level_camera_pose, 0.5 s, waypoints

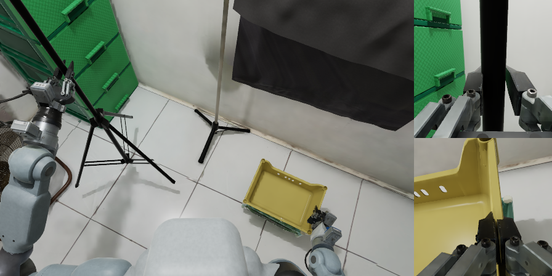R 501 1202 283, 26 57 78, 89 17 -42, 3. L -387 600 545, 14 -17 97, 99 0 -14, 22. Camera 1475, 1 89 46, 100 -2 0
R625801321526557578589517458003 L403650386514483597599500486022

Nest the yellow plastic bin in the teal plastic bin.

R628800320528556578588517456000 L403650386514483597599500486000
